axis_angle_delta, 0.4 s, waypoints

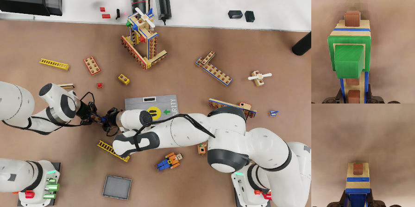R 286 240 53, 17 62 -77, -96 27 0, 31. L 302 291 26, -10 -38 -92, 96 -27 0, 32. Camera -12 -4 1117, 35 -4 -93, 0 -100 4

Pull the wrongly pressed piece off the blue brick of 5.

right position: 0.0 0.0 1.9; rotation: 0.61 -0.71 -0.35 0.3; gripper: 0.0
left position: -0.2 0.3 -0.4; rotation: 0.93 0.35 -0.07 0.4; gripper: 0.0
